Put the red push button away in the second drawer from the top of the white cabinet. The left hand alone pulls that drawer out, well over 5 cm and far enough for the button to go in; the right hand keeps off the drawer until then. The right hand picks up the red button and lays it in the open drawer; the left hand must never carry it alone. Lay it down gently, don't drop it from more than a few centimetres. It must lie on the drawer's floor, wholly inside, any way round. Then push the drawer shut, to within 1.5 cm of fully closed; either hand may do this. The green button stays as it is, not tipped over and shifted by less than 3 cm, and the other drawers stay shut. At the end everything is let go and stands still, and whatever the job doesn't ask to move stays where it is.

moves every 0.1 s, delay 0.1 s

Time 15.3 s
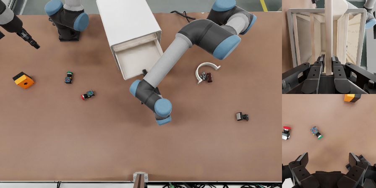C570 R358658374502600502425500566085 L499695354465498594498400497014

L503500495
L503500495
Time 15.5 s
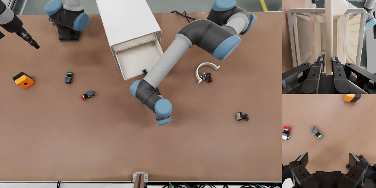C570 R358658374502600502425500566085 L499695353465498594498400497014

L503500495
L502500496
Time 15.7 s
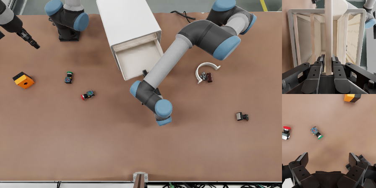C570 R358658374502600502425500566085 L499695353465498594498400497014

L502500496
L502500497
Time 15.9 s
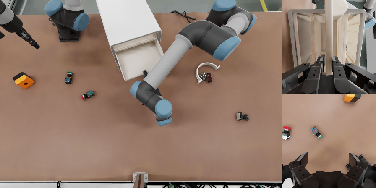C570 R358658374502600502425500566085 L499695352465498594498400497014

L502500498
L502500499
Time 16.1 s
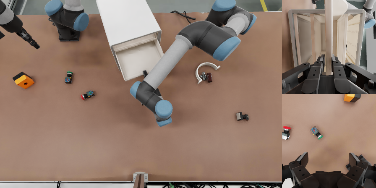C570 R358658374502600502425500566085 L499695352465498594498400497014

L502500498
L501500499
hold
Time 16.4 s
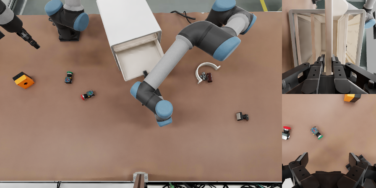C570 R358658374502600502425500566085 L500696352465498594498400497014

hold
hold
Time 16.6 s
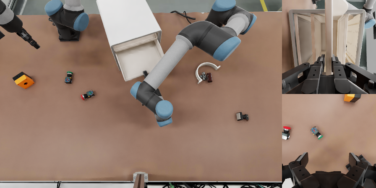C570 R358658374502600502425500566085 L500696352465498594498400497014

hold
R501502497
R503507487500502500500
R508514473500505500500
R514523459500508501500
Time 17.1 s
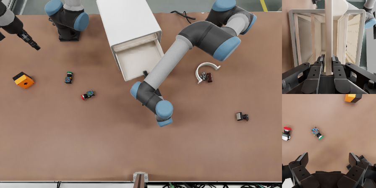C570 R358659373502600502425500566085 L500696352465498594498400497014

R523532448500509501500
R532542442500510501500
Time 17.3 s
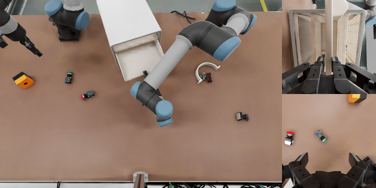C570 R361664364501600502429500571085 L500696352465498594498400497014

R542550440499511501500
R552557442499513501500
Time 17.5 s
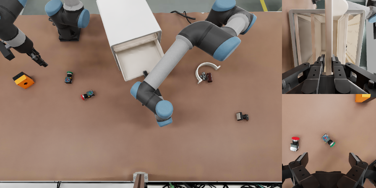C570 R368672354501600502434499575085 L500696352465498594498400497014

R560563448499513501500
R565566456499513500500
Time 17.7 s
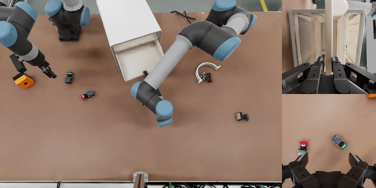C570 R377683344501600501440499580085 L500696352465498594498400497014

R566566466499511500500
R562562476499510500500
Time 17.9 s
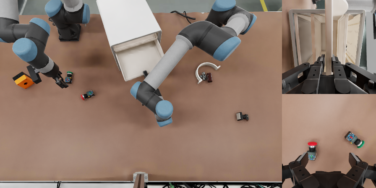C570 R389695336500600501447500585085 L500696352465498594498400497014

R555555485500508501500
R543543491500507501500
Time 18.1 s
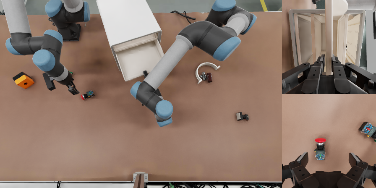C570 R400707333500600501452500588085 L500696352465498594498400497014

R528527495500504500500
R512511497
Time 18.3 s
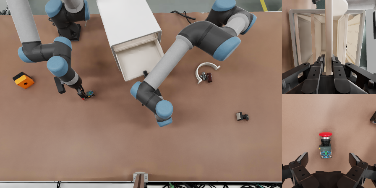C570 R407713332500600501455499589085 L500696352465498594498400497014

R503502498
hold
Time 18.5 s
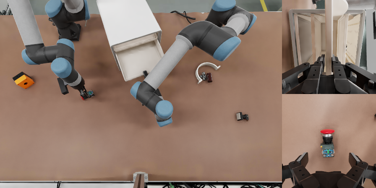C570 R409716331500600501457499590085 L500696352465498594498400497014

hold
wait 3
R502506500499500500483
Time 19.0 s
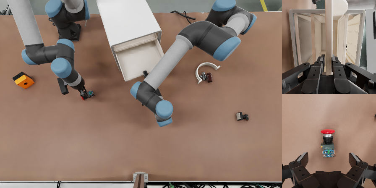C570 R409716331500600501457499590085 L500696352465498594498400497014

R503512501499499500483
R503516502500499500485
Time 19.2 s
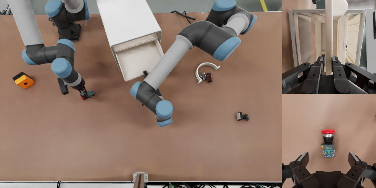C570 R410717331500600500456500590075 L500696352465498594498400497014

R503517502501498501500
R503517502
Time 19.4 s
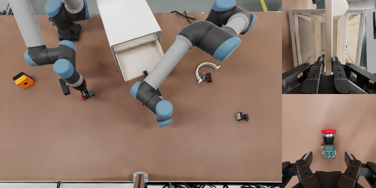C570 R410720331500600500456500590068 L500696352465498594498400497014

R503517503500498500500
R501517503500499500491
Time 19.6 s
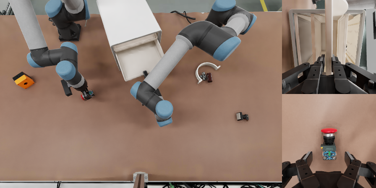C570 R411722331500600500455500589068 L500696352465498594498400497014

R501517502500499500491
R501516502500500500492
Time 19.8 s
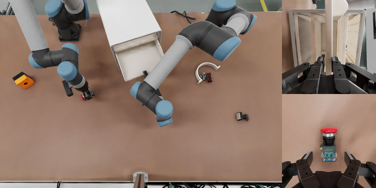C570 R411725331500600500454500589063 L500696352465498594498400497014

R501514502
R500513502
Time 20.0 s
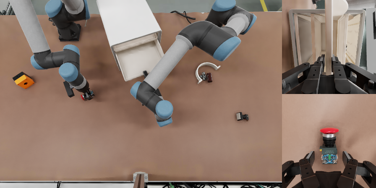C570 R411728331500600500454500589059 L500696352465498594498400497014

R500512501
R500509502
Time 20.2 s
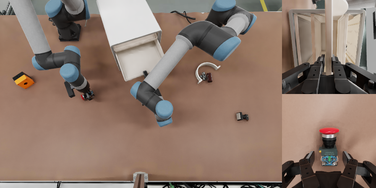C570 R411730331500600500454500589059 L500696352465498594498400497014

R500505502501500500460
R500503502501500500460
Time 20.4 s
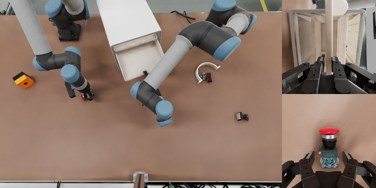C570 R411731332500600500454500589058 L500696352465498594498400497014

R500502502501500500460
R500501501500500500460
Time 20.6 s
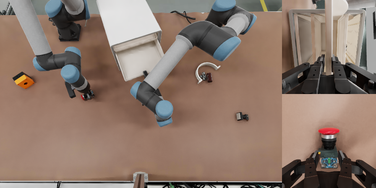C570 R411732332500600500454500589041 L500696352465498594498400497014

R500500501500500500466
R500500501500500500466
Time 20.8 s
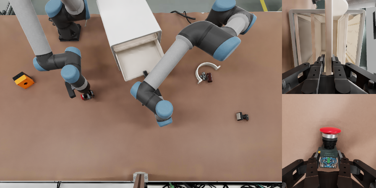C570 R411732332500600500454500589034 L500696352465498594498400497014

R500494501500500500466
R500488501
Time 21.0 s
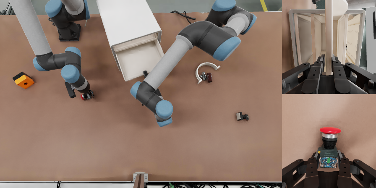C570 R411732332500600500454500589034 L500696352465498594498400497014

R500483501
R500482500
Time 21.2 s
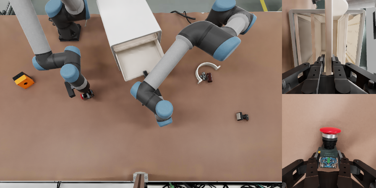C570 R411730332500600500454500589034 L500696352465498594498400497014

R500482499
R500488498
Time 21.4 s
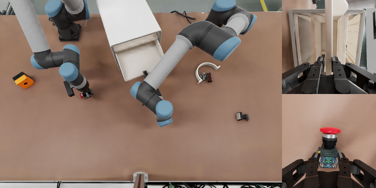C570 R411727332500600501454500589034 L500696352465498594498400497014

R500493498
R500497499
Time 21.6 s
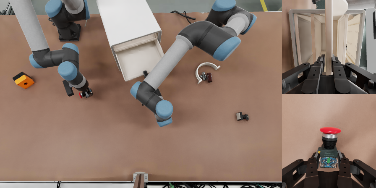C570 R411725332500600501454500589034 L500696352465498594498400497014

R500497499
R500497498
R500498498
R500498499
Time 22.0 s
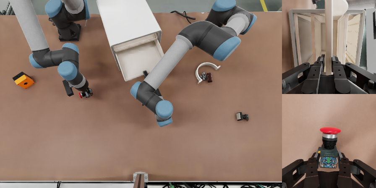C570 R411725332500600500454500589034 L500696352465498594498400497014

hold
hold
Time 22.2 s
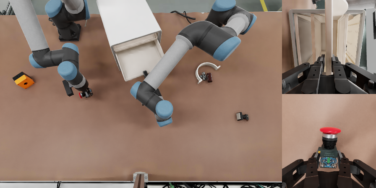C570 R411725332500600500454500589034 L500696352465498594498400497014

hold
hold
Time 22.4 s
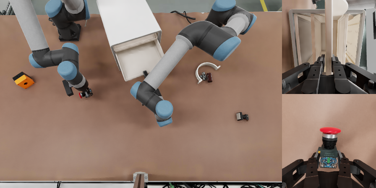C570 R411724332500600500454500589034 L500696352465498594498400497014

R503497499500498500490
R511488496500493500490
R522475493500485500490
R533460491500477500490
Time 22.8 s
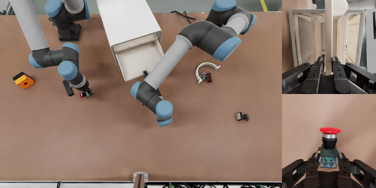C570 R412723332500600500452500588034 L500696352465498594498400497014

R543446492500470500490
R552433496500465500490
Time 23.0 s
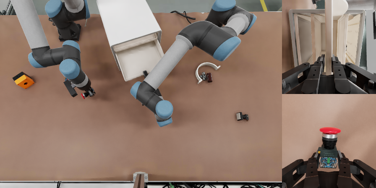C570 R420715330500600500437500578034 L500696352465498594498400497014

R557423503500461500490
R559415511500459500490
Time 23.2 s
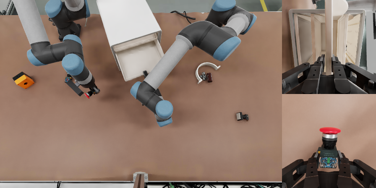C570 R429702329500600501421500562034 L500696352465498594498400497014

R559410520500458500490
R556408529499458500490
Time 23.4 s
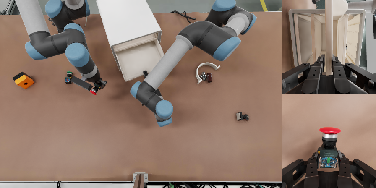C570 R440687332500600501408500539034 L500696352465498594498400497014

R550410536499459500490
R542415541499462500490
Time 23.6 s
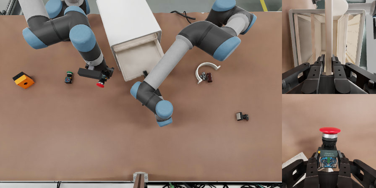C570 R450670337500600500401500514034 L500696352465498594498400497014

R534423541500466500490
R526436539500472500490
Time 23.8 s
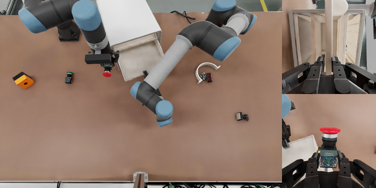C570 R457655345500600500400500490034 L500696352465498594497400497014

R518451531500478500490
R510470521500487500490
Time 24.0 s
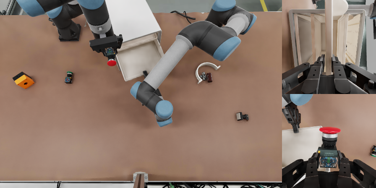C570 R461644352500600500404500473034 L500696352465498594497400497014

R504486509500494500490
R501496503
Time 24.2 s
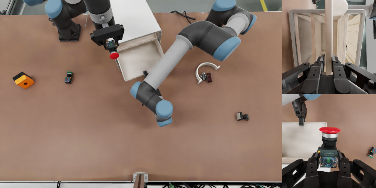C570 R463639355500600500406500466034 L500696352465498594497400497014

hold
hold
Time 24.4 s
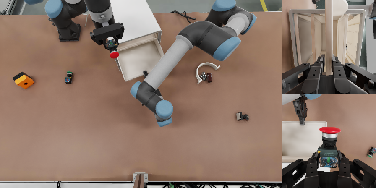C570 R463639355500600500406500466034 L500696352465498594497400497014

hold
R506510501
R520537503
R537573509
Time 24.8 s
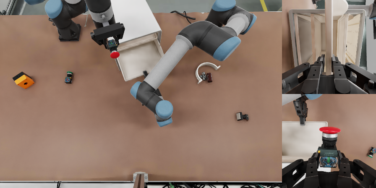C570 R464641356500600500406500465034 L500696352465498594497400497014

R546600519
R545608529
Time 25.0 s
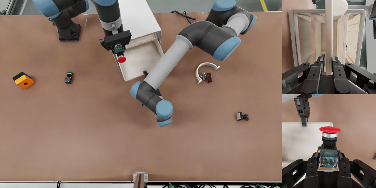C570 R471654357500600500406500465034 L500696352465498594497400497014

R535596533
R522568526
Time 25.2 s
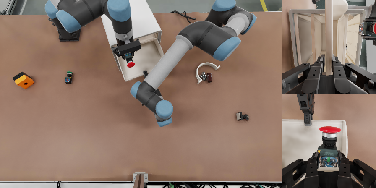C570 R479673363500600500406500465034 L500696352465498594497400497014

R509533514
R502511504
